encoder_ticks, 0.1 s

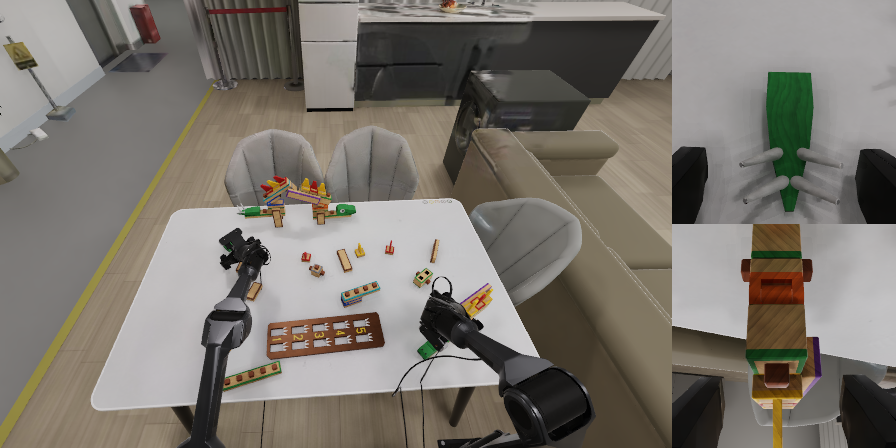R joints 18 88 -47 -55 57 -68, 312 -344 133, 36 -60 -71, 86 50 0, 60. L joints -5 158 -138 52 48 -75, 647 362 24, 58 54 -61, 67 -74 -2, 80. Camera -68 23 907, 69 -3 -72, -5 -100 0
2258,3054,1509,1426,2691,1270,60,1996,3849,475,2643,2597,1194,80

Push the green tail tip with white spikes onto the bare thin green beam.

2258,3054,1509,1426,2691,1270,61,1998,3846,473,2645,2587,1195,80
